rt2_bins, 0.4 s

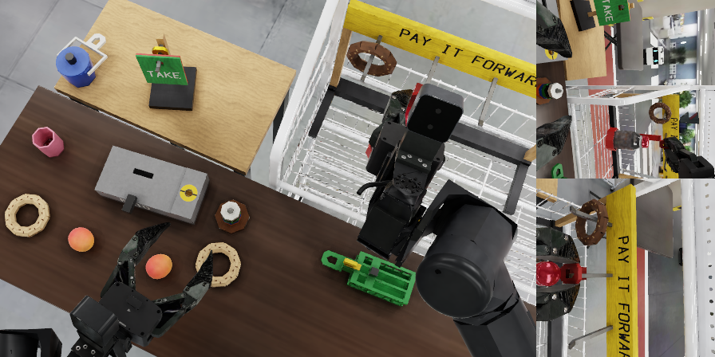R 592 29 234, 85 3 -52, 2 -100 -2, 26. L 299 259 142, 96 -14 -25, -15 -99 -1, 74. Camera 190 89 985, 27 12 -96, 40 -92 0

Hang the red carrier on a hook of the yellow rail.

0 136 128 126 129 122 129 222 128 128 128 128 128 128 52
